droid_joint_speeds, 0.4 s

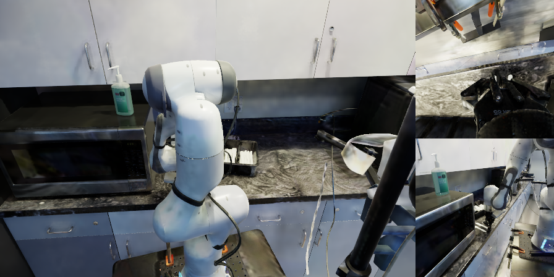R joints 4 4 -7 -157 0 161 19, 394 -19 18, 0 0 -100, 38 92 0, 14. Camera -465 112 818, 83 -23 -50, -26 -96 0

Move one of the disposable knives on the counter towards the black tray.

[-0.12, -0.03, -0.05, -0.02, 0.00, -0.01, -0.17, 1.00]
